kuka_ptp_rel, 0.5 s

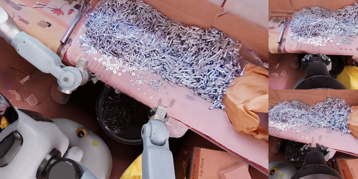R joints -152 2 102 122 97 -36 23, 427 -346 81, 51 12 -85, 22 -97 0, 26. L joints 145 64 -100 -119 -148 -16 -77, 420 23 77, 44 2 -90, 6 -100 1, 28. Camera 134 -373 1231, 26 16 -95, 51 -86 0

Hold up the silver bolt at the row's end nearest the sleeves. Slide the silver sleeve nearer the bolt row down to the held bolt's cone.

R: PTP_REL {A1 -0.70, A2 -2.93, A3 -0.73, A4 -0.66, A5 1.79, A6 1.65, A7 2.82}
R: GRIP(22.4)
L: PTP_REL {A1 -0.87, A2 6.40, A3 1.44, A4 3.77, A5 -3.77, A6 -3.70, A7 0.35}
L: GRIP(22.4)
